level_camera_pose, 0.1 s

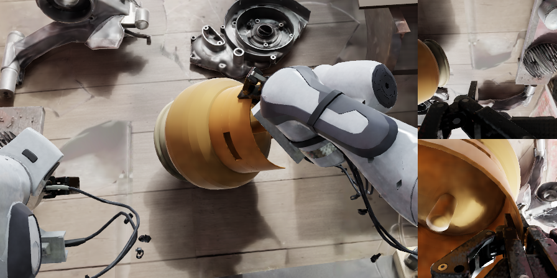R 75 906 686, -57 68 46, -64 -72 28, 10. L -284 836 439, -4 89 46, -100 -1 -8, 87. Camera 1144, 0 84 54, 100 0 0
R519727422443568546436428528010 L429709360496589546400499492087

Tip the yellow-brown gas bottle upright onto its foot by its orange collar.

R513725424447572544432433529000 L429709360496589546400499492088
